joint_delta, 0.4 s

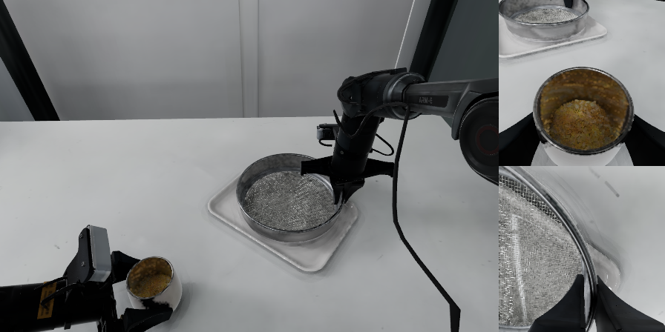R joints 13 128 -97 2 63 15, 434 -194 41, 1 -1 -100, -6 -100 1, 6. L joints 2 116 -16 64 -67 5, 242 122 37, 38 -80 -47, -90 -44 2, 74. Camera -1 -31 488, 76 2 -65, 1 -100 -2

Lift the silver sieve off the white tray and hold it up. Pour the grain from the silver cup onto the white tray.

R503486504492500510494 L499466499515518470481
